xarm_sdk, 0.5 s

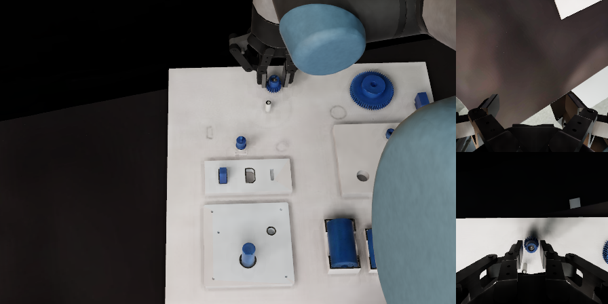R 663 -195 38, 0 0 -100, -29 -96 0, 24. L 323 246 308, -1 -2 -100, -66 -75 2, 85. Camera 186 35 789, 45 -15 -88, -32 -95 0
right.set_servo_cartesian([662.8, -195.4, 38.3, -179.9, 0.0, -16.7])
right.set_gripper_position(239)
left.set_servo_cartesian([323.2, 245.8, 307.8, 178.9, -0.4, -41.4])
left.set_gripper_position(850)

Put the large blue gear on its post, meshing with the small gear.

right.set_servo_cartesian([659.9, -201.8, 60.5, -179.9, 0.0, -16.7])
right.set_gripper_position(250)
left.set_servo_cartesian([323.1, 245.8, 307.7, 178.9, -0.4, -41.4])
